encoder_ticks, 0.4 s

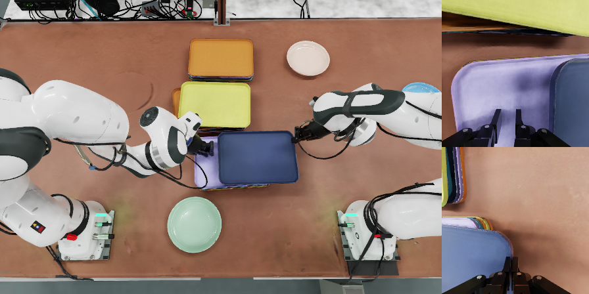R joints 20 -9 17 -163 68 154 -27, 291 -272 94, -2 44 -90, 2 -90 -44, 5. L joints -35 17 -32 -142 -74 177 9, 250 66 56, 1 -44 -90, 2 -90 44, 21. Camera -102 10 1043, 36 1 -93, 0 -100 -1
2273,1943,2238,193,2817,3797,1744,5,1654,2238,1687,434,1211,4063,2147,21

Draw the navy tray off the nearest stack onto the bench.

2239,1916,2206,193,2747,3758,1760,0,1655,2247,1686,435,1206,4067,2154,22
